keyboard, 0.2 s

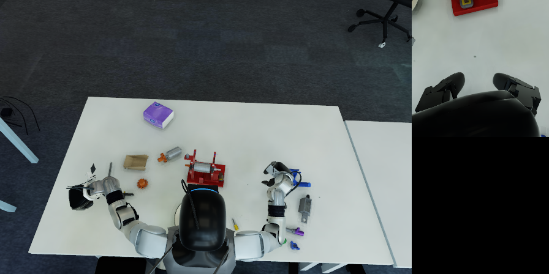R 281 978 460, -54 84 8, 30 10 95, 41, tips -15 59 130, -16 108 128, -50 43 60. L -454 1006 387, -1 95 32, -100 2 -8, 44, tips 10 55 126, 11 109 133, 45 40 55. Camera 1053, 2 83 56, 100 -3 0

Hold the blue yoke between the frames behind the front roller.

R> d24 r2 s3 k2 e1 l5 z6 L> r1 x2
